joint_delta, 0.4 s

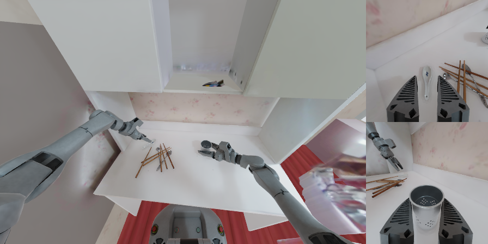R joints -60 -25 -3 -87 9 -1 44, 546 -128 56, 63 68 -37, 74 -68 1, 101. L joints 20 54 31 -84 -18 50 -49, 612 318 80, 37 -33 -87, -66 -75 0, 68. Base. Camera 55 23 699, 78 1 -63, 0 -100 -1

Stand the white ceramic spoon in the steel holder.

R501500502506502503502495 L494496504509503494499501 B500500500
